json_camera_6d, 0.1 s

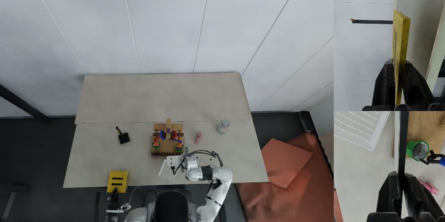R 84 252 934, -11 19 98, -7 -98 18, 5. L -275 429 971, 2 -89 45, 1 45 89, 5. Camera 1104, 1 -44 -90
{"right": {"position": [0.084, 0.252, 0.934], "rotation": [-0.992, 0.052, -0.118, -0.073, -0.981, 0.180], "gripper": 0.005}, "left": {"position": [-0.275, 0.429, 0.971], "rotation": [1.000, 0.012, -0.012, 0.005, 0.454, 0.891], "gripper": 0.005}}

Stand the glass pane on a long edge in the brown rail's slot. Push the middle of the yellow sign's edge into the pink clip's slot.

{"right": {"position": [0.047, 0.243, 0.925], "rotation": [-0.998, 0.015, -0.063, -0.030, -0.971, 0.237], "gripper": 0.000}, "left": {"position": [-0.275, 0.430, 0.970], "rotation": [1.000, 0.012, -0.013, 0.007, 0.454, 0.891], "gripper": 0.000}}
